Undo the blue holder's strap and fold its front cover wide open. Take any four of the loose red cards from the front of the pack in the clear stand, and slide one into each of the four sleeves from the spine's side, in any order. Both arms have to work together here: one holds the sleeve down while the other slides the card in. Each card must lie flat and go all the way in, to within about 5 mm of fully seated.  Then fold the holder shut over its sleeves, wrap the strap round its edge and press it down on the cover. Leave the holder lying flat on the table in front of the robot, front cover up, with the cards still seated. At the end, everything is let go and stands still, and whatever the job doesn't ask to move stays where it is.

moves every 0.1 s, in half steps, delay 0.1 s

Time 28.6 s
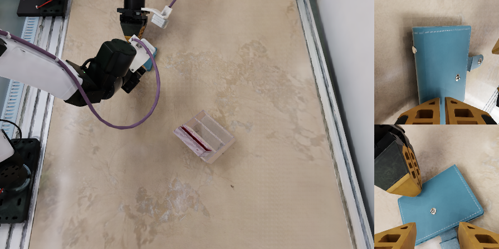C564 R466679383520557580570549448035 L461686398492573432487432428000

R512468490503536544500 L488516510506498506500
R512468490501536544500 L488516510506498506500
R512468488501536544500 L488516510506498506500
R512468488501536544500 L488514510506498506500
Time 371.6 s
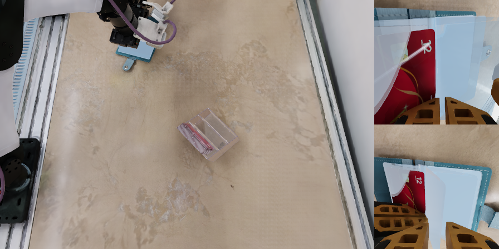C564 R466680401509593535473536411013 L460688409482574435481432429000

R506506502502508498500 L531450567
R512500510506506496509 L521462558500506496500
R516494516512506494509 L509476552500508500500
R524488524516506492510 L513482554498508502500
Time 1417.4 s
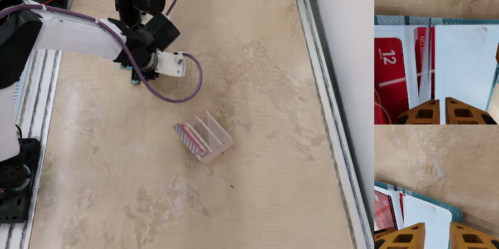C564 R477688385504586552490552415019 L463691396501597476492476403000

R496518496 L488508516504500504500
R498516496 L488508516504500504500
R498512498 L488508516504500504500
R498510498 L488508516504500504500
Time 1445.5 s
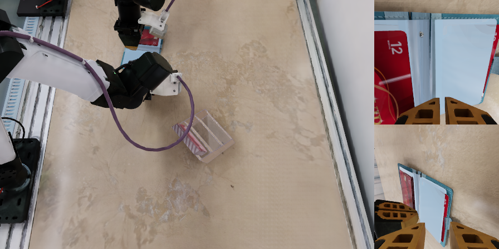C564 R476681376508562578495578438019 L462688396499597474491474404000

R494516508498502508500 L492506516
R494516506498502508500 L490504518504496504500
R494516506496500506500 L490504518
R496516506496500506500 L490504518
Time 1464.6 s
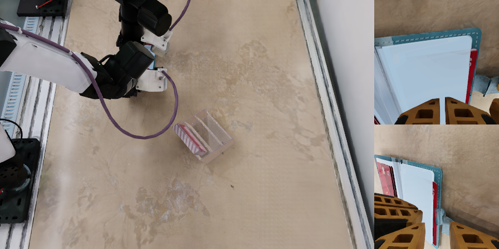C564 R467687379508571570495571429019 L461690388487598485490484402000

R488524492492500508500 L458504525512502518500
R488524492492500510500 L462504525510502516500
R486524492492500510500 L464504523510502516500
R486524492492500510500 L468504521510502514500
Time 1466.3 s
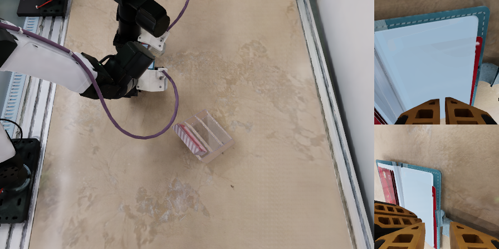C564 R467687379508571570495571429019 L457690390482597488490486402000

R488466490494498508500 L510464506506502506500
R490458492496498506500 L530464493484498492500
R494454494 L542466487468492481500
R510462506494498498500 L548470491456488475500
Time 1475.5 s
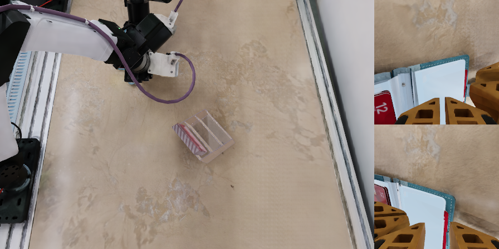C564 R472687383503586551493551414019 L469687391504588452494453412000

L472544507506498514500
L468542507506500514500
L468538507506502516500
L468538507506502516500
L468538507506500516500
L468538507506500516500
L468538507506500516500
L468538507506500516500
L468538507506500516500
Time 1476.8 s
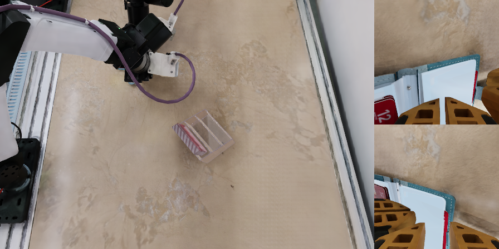C564 R472687383503586551494551414019 L468690392502588453495453412000

R500502500 L484514502502500508500
R500504500 L484514502502500508500
R500506502 L484516502502500508500
R500508502 L482518504502500508500
R500510502 L482518504502500508500
R500512502 L482518504502500508500
R500512502 L482518504502500508500
R500512502 L482518504502500508500
R500512502 L482516502502500508500
R500512502 L482518504502500508500
R502512502 L484518504502500508500
R500512500 L484516504502502508500
R500514498 L482516504502502508500
R498514496 L482518504502502508500
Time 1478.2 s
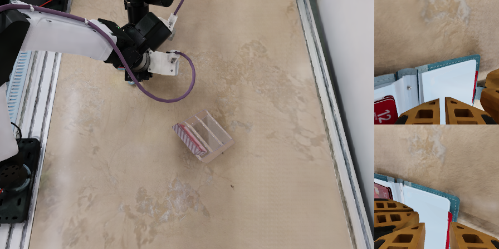C564 R473686384503585552494552415019 L468690392502588453495453412000

R498514496 L482518504502500508500
R496516496 L482518504502500508500
R496514496 L482516504502500508500
R496514496 L484516504502502508500
R496516496 L484518504502502508500
R496516496 L482516504502502508500
R496514496 L484516504504500508500
R496516496 L482516504504500508500
R496516496 L484516504502500508500
R496514496 L484516504502502508500
R496514496 L484516504502502508500
R496516496 L482518504502502508500
R496516496 L482516502504500508500
R496516496 L482518504504500508500
R496516496 L484516504502500508500
R496516496 L484516504502502508500
R496516496 L482516504504502508500
R496516494 L482516504504502508500
R494516494 L484516504502500508500
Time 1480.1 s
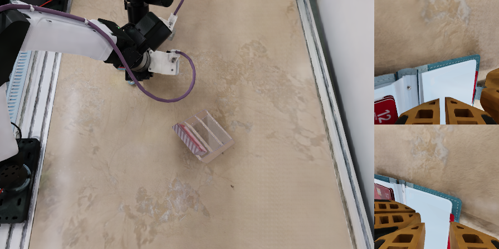C564 R473686384504585552495552415019 L468690392502588453495453412000

R494514494 L484516504502500508500
R494518494498500506500 L484516504504502508500
R494520494496500506500 L482516504502502508500
R492522492496500506500 L484516504502502508500
R494522492496500506500 L484516504504500508500
R494520492496500506500 L482516504504502508500
R494522492496500506500 L484516504504502508500
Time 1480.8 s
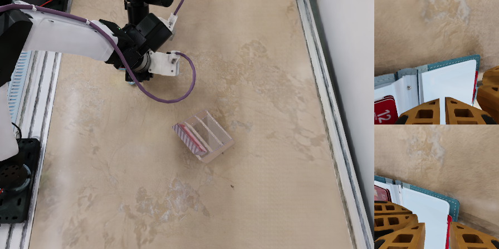C564 R473687384503586552494552415019 L468690392502588453495453412000

R494520492496500506500 L484518504504502508500
R494518492496500504500 L484516504502500508500
R496516492 L482516504502500508500
R496516492 L482516504504502508500
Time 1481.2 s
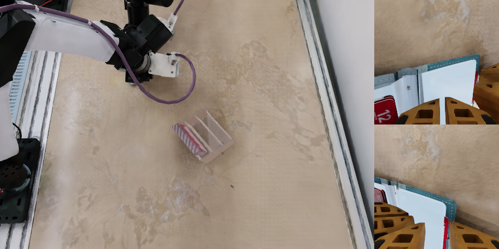C564 R473688384503586551494551414019 L468690392502588453495453412000

R496516492 L482518504504502508500
R496516492 L484516504502502508500
R496516492 L484516504502502508500
R496516492 L484516504504500508500
R496512494 L484516504504502508500
R496508494 L482518504504502508500
R496508494 L484516504504502508500
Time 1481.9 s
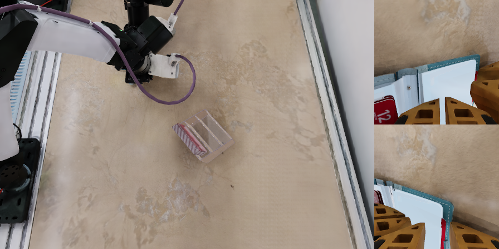C564 R472689384502586551494551414019 L468690392502588453495453412000

R498506494 L484516504504500508500
R496506494 L482518504504500508500
R496506494 L482518504504502508500
R498506494 L484516504504502508500
R496506494 L482516504504502508500
R496506494 L484516504504500508500
R496508494 L484518504504500508500
R496506494 L484516504504502508500
R496506494 L484516504502502508500
R498506494 L484516504504502508500
R496506494 L482516504504500508500
R496508494 L484516504504500508500
R496506494 L484516504504502508500
R496506494 L484516504504502508500
R496508494 L484516504504502508500
R496506494 L482518504504502508500
R496506494 L482518504504502508500
R496506494 L484516504504500508500
R496506498 L484516504504500508500
R494506500 L484518504504502508500
R492506502 L484516504504502508500
R490506504500498502500 L484516504504502508500
R488506506 L484516504504502508500
R488504508 L484516504504502508500
R488506508500496500500 L484516504504500508500
R486506508 L484516504504500508500
R488506506 L484518504504502508500
R488506506 L484516504504502508500
R488506506 L484516504504502508500
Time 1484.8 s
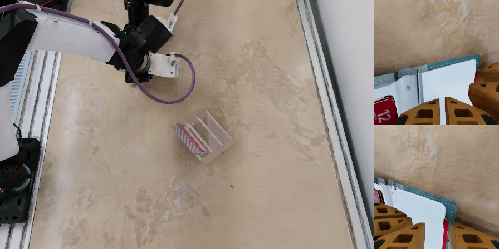C564 R472689384502586551494551414019 L468690392502588453495453412000

R488506504 L484516504504502508500
R488506504 L484516504504502508500
R488506504 L484516504504500508500
R488506506 L484516504504502508500
R488504506 L484516504504502508500
R488504504 L484516504504502508500
R488506504 L484516504504500508500
R490502506 L484516504504502508500
R492500506 L482518504504502508500
R492496506 L484516504504502508500
R494494508 L484516504504502508500
R494492508498498502500 L484516504504502508500
R496488508 L484516504504502508500
R498486508 L484518504504500508500
R498484510 L484516504504500508500
R500480510 L482516504504502508500
R502478510498498504500 L484518504504502508500
R504478510 L484516504504502508500
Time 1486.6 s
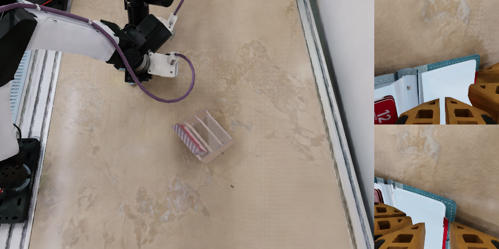C564 R472689384502587550494550414019 L468690392502588453495453412000

R504480510 L484516504504502508500
R504480510 L484516504504500508500
R504480510 L484516504504502508500
R504480512 L484516504504502508500
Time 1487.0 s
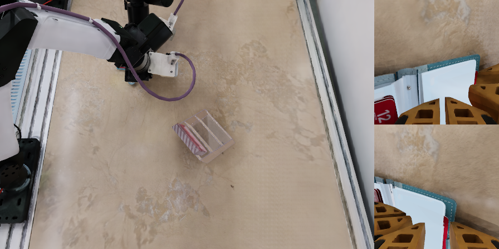C564 R472689384501587549494549413019 L468690392502588453495453412000

R506480510 L484516504504502508500
R506480512 L484516504504502508500
R506482512 L484516504504502508500
R506482512 L484518504504502508500
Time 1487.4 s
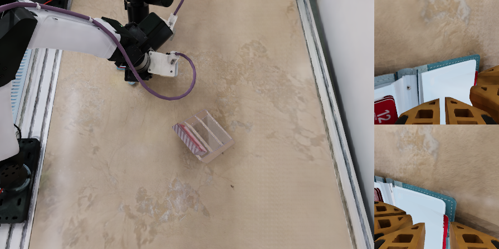C564 R471689384500588548493548413019 L468690392502588453495453412000

R506482512 L484516504504500508500
R506482512 L484516504504502508500
R506482512 L484516504504502508500
R506482512 L484516504504502508500
R506484512 L484516504504500508500
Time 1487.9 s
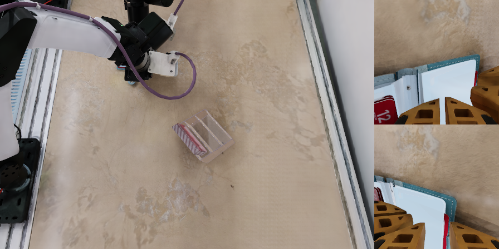C564 R472688384500588548494548413019 L468690392502588453495453412000

R502490506 L484516504504500508500
L484518504504502508500
L482518504504502508500
L484516504504502508500
L484516504504502508500
L484516504504502508500
L484516504504502508500
L484518504504502508500
L484516504504500508500
L484518504504500508500
L484516504504502508500
L484516504504502508500
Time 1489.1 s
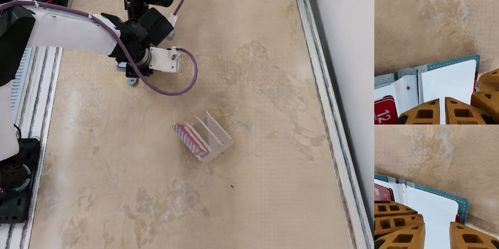C564 R472687386501587550495550413019 L468690392502588453495453412000

L484516504504502508500
L484518504504500508500
L484516504504502508500
R506500494500502500500 L484516504504502508500
R510500490500504500500 L484516504504502508500
R512500488 L484516504504500508500
R516500484500506500500 L484516504504500508500
R514504486 L484516504504502508500
R508508490 L484516504504502508500
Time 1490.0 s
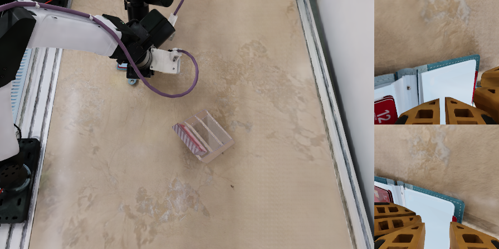C564 R473687385501587550493550413019 L468690392502588453495453412000

R502512492498502502500 L484516504504502508500
R500516494 L484516504504500508500
R500520492496502504500 L484516504504500508500
R498524492496502504500 L484518504504502508500
R498526492496502506500 L484516504504502508500
R498528492496502506500 L484516504504502508500
R498528492496502506500 L484516504504502508500
R498526492496502506500 L484516504504502508500
R500524492496502504500 L484516504504502508500
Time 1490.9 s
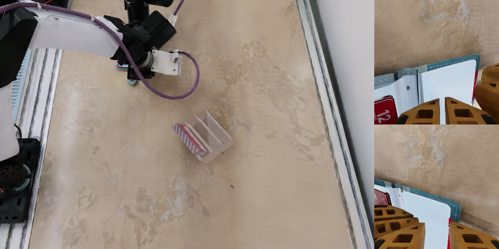C564 R474687384501587550492549413019 L468690392502588453495453412000

R500524492496502504500 L484516504504502508500
R500524492496502504500 L484518504504502508500
R500524492496502504500 L484516504504502508500
R500524492496502504500 L484516504504502508500
R500520492 L484516504504502508500
R500514494 L484516504504500508500
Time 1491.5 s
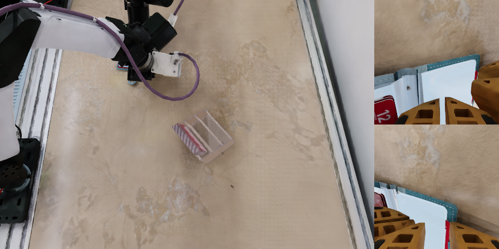C564 R473688384500587549492549413019 L468690392502588453495453412000

R500512494 L484516504504500508500
R500512494 L484516504504502508500
R500512494 L484518504504502508500
R500512494 L484518504504502508500
R500512494 L484516504504502508500
R500512494 L484516504504502508500
R500512494 L484516504504500508500
R500512494 L486502506502504508500
R500512494 L488488508500508508500
R500510496 L492478510500510508500
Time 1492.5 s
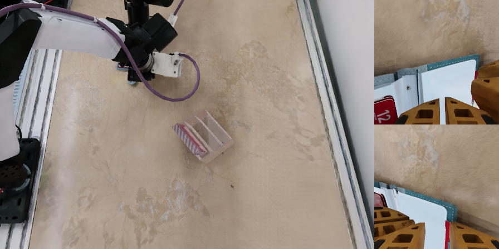C564 R473689384499587550491549413019 L468690392502588453495453412000

R498510496 L494470510500512506500
R498510496 L498460514498508506500
R498510496 L502450516494506502500
R498510496 L502442518490506500500
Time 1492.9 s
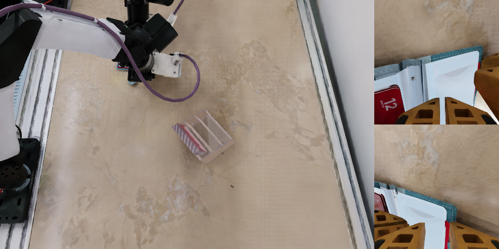C564 R473689384499587550491549414019 L466689394497589454494454411000

R498510496 L504432518488506498500
R498510496 L506434508488506496500
R498508496 L506442500488504494500
R498508496 L506458494492504494500
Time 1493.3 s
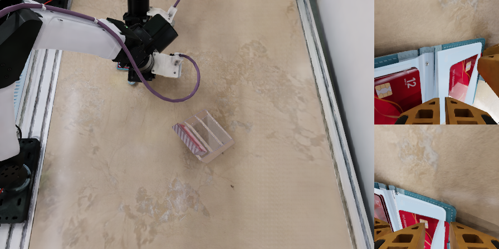C564 R474689384499587550491549414019 L466686397495588453495453412000

R498508496 L508468494494502494500
R498508496 L508468496494502494500
R498506496 L508468496494502494500
R498506498 L508468496494502494500
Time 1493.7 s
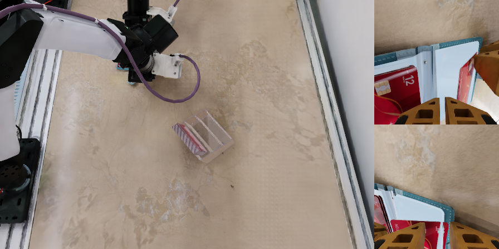C564 R474689384499587550491549413019 L466686397495588453494453412000

R498504498 L508468494494502494500
R498504498 L508468496494502494500
R498504498 L508470496494502494500
R498504498 L508472496494502496500
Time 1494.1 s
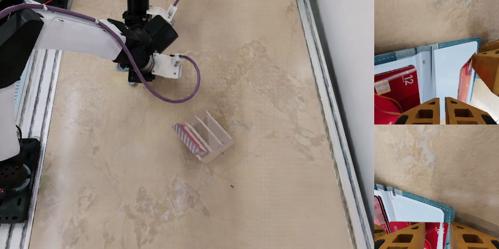C564 R474689384499587550491549413019 L466685397495588453494452412000

R498504498 L506472496494502496500
R498504498 L506472496496502496500
R498504498 L508472496494502496500
R498504498 L508472496494502496500
R498504496 L508472494494502496500
R500504496 L508472494494502496500
R500504496 L508472494494502496500
R500504496 L508472494494502496500
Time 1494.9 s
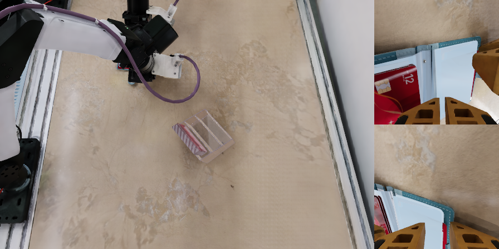C564 R474689384499587550491549413019 L466685397495588453494453412000

R500504496 L508472494494502496500
R500504496 L508472494494502496500
R500504496 L508474494496502494500
R500504496 L506482496
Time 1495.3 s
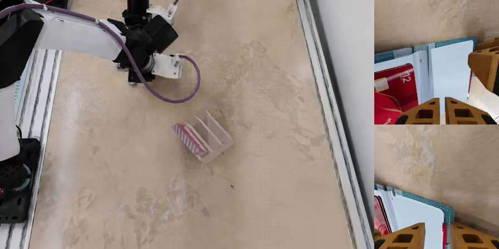C564 R474689384499587550491549413019 L466683397496587452493451413000

R500504496 L502492500
R500504496
R500504496
R500504496
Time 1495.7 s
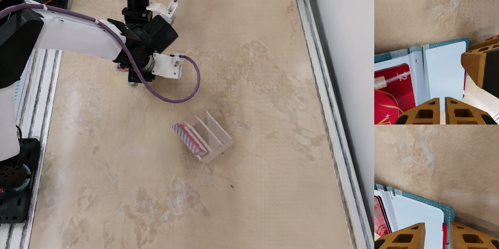C564 R474689384499587550491549413019 L467682397497587451492451413000

R500504496
R500504496 L506510494508498498500
R500504496 L510522490516498496500
R498504496 L504534490524498498500
R498504496 L494548494532496503500
R500504496 L490560500530496505500
R500504496 L494562506524494504500
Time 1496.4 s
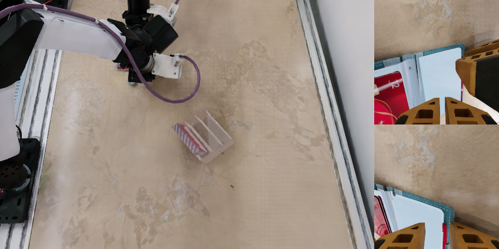C564 R474689384499587550491549413019 L468682394499590456490456411000

R500504496 L498556510518494502500
R500504496 L500552508514494502500
R500504496 L498550506512496502500
R498504496 L496552504510496500500
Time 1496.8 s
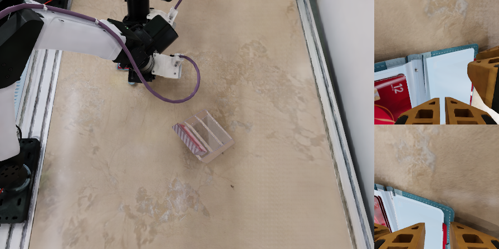C564 R474689384499587550491549413019 L467686395498592460491460409000

R498504496 L496552504510496500500
R500504496 L494554506510496500500
R500504496 L492552506510498502500
R500504496 L490548508512498502500
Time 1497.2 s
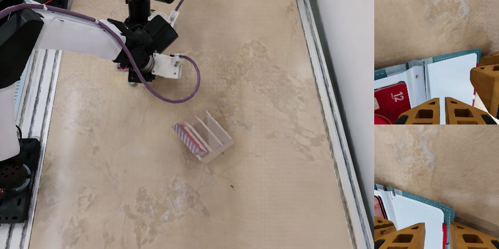C564 R474689384499587550491549413019 L468687395499592460491460409000

R500504496 L490540506510498504500
R500504496 L490534506508500504500
R500504496 L488534506508500504500
R500504496 L488534506508498504500
R500504496 L488534504508498504500
R500504496 L488534506508498504500
R500504496 L488534506508498504500
R500504496 L488534506508498504500
R500504496 L488534506508498504500
R498504496 L488534506508498504500
R500504496 L490534504508500504500
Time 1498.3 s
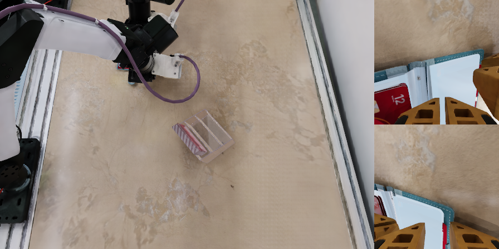C564 R474689384499587550491549413019 L468688395499592460492460409000

R500504496 L494526504508500502500
R500504496 L498514504
R500504496 L498514506
R500504496 L498514506
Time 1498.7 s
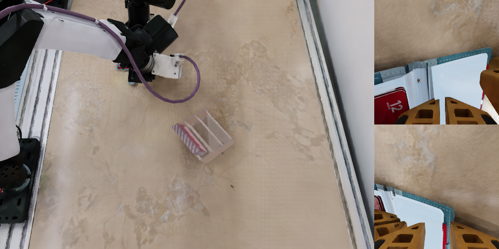C564 R474689384499587549491549413019 L467690394498592461491461408000

R500504496 L498514506
R498504496 L498512506
R498504496 L498512506
R498504496 L498514506
R500504496 L498512506
R500504496 L498512506
R500504496 L498512506
R500504496 L498512506
R500504496 L498514506
R500504496 L498512506
R498502500 L498512506
R496502502498498500500 L498512506
R496500504 L498512506
R496498508 L498512506
R494498510498496498500 L498512506
R494496512 L498512506
R492496514 L498512506
R492496516 L498512506
R492496514 L498512506
R492496514 L498512506
R492496514 L498512506
R492496514 L498510506
R492496514 L496512506
R492496514 L498512506
R492496514500494498500 L498512506
R492496514 L498512506
R492496514500494498500 L498512506
R492496514 L498512506
R492494514 L498512506
R494494514 L498512506
R494492514 L498512506
R494492516 L498512506
R496490516 L498512506
R496490516 L498512506
R496488516 L498512506
R498488516 L498512506
R498486516 L498512506
R500484516 L498512506
R502484518 L498512506
R502482518500496498500 L498512506
R502482518 L498512506
R502482516 L498512506
R502482516502496496500 L498512506
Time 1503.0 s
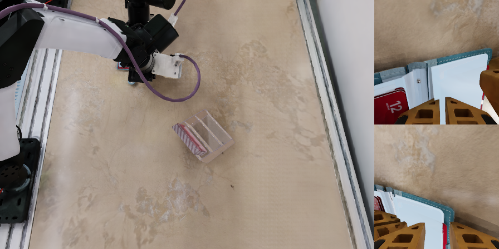C564 R474689384499587549490548413019 L467691394498592461491461408000

R502482518502496496500 L498512506
R502482518502496496500 L498512506
R502482516502496496500 L498512506
R502482516502496496500 L498512506
R502482518502496496500 L498512506
R502482516502496496500 L498512506
R502482516502496496500 L498512506
R500482516502496496500 L496492504500500502500
R500482516502496496500 L496476502498500502500
R502482516502496496500 L496462502496500502500
R500484516 L498450500494500502500
R500482516 L506454492490500500500
R500484516 L512458482486498500500
R500484516 L514458480484500498500
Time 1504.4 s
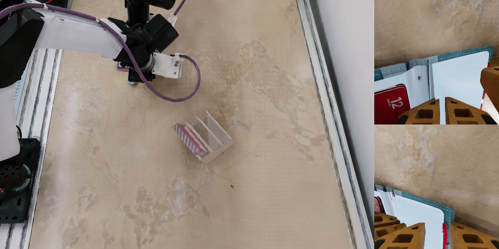C564 R474689384499587549490548413019 L467690395497592462492462408000

R500484516 L512466480484500498500
R500484516 L508474482486500500500
R500484516 L506480484486498500500
R500484516 L504480486488498500500
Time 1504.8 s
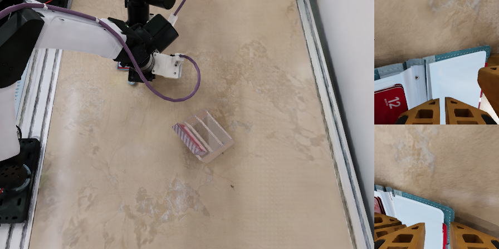C564 R474689384499587549490548413019 L466690394496592461492461408000

R500484516 L504486486488500500500
R500484516 L504494488488500500500
R500484516 L504494488488500500500
R500484516 L500494490490500502500
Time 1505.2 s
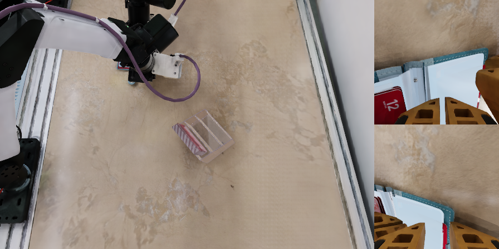C564 R474689384499587549490548413019 L467690394497592461492460408000

R500484516 L500492490490500502500
R500484516 L500488490490500502500
R500484516 L502486492492502500500
R500484516 L502486492492502500500
R500484516 L502486492492500500500
R500484516 L502486492492500500500
R500484516 L502486492492500500500
R500484516 L502486492492500500500
R500484516 L502486494492500500500
R500484516 L502486494492500500500
R500484516 L502486492492500500500
R500484516 L502486492492500500500
R500482516 L502486492492500500500
R500484516 L502486494492500500500
R500484516 L502486494492500500500
R500484516 L502486492492502500500
R500484516 L502486492492502500500
R500484516 L502486492492500500500
R500484516 L502486492492500500500
R500484516 L502486492492500500500
R500484516 L502486492492502500500
R500484516 L502486492492502500500
R500484516 L502486492492500500500
R500484516 L502486492492500500500
R500484516 L502486492492500500500
R500484516 L502486492492502500500
R500484516 L502486492492502500500
R500484516 L502486492492500500500
R500484516 L500486488492502500500
R500484516 L498486484492504500500
R500484516 L496486482492506500500
R500484516 L496486480490506500500
R500484516 L496486480490504500500
R500484516 L496486480492504500500
R500484516 L496486482492504500500
R500484516 L496486482492504500500
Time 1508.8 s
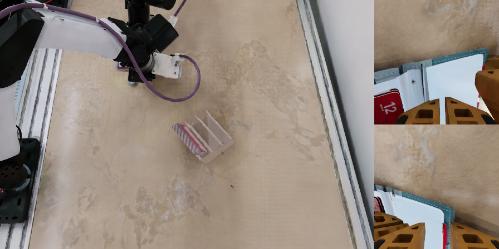C564 R474689384499587549490548413019 L467690393497592460492460409000

R500484516 L498486484492504500500
R500484516 L498486484492504500500
R500484516 L498486486492504500500
R500484516 L498486486492504500500
R500484516 L498486486492504500500
R500484516 L498486486492504500500
R500484516 L498486484492504500500
R500484516 L500486486492502500500
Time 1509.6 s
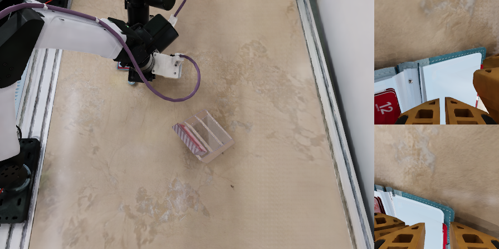C564 R474689384499587549490548413019 L467690393497591460492459409000

R500484516 L502488490494502498500
R500484516 L504488492
R500484516 L504490492
R500484516 L504490492
R500484516 L504490492
R500484516 L504490494
R500484516 L504490494
R500484516 L504490494
R500484516 L504490494
R500484516 L504490496
R500484516 L504490496
R500484516 L504490494
R500484516 L504490496
R500482516 L504490496
R500484516 L504490496
R500484516 L504494496
R500482516 L504496498498500500500
R500484516 L504500500
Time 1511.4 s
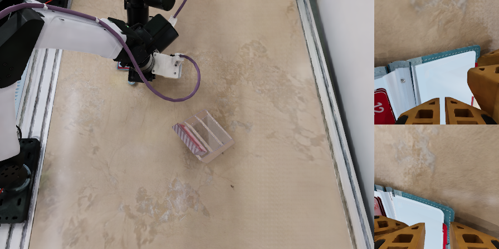C564 R474689384499587549490548413019 L466690392496591458491458410000

R500484516 L504504502500498502500
R500482516 L502508504
R500484516 L502510504502498504500
R500484516 L500514504
R500484516 L500516504
R500482516 L500512504
R500484516 L502512504
R500484516 L500512504
R500484516 L502512504
R500484516 L502512504
R500484516 L500512504
R500484516 L500512504
R500484516 L502512504
R500484516 L500512504
R500484516 L502512504
R500484516 L502512504
R500484516 L500512504
R500484516 L502512504
R500484516 L500512504
R500484516 L502512504
R500484516 L500512504
R500484516 L502512504
R500484516 L500512504
R500484516 L500512504
R500484516 L500512504
R500484516 L502512504
R500484516 L500512504
R500484516 L500512504
R500484516 L500512504
R500484516 L500512504
R500482516 L500512504
R500484516 L500512502
R500482518502496496495 L500512502
R500482520504496496495 L500512502
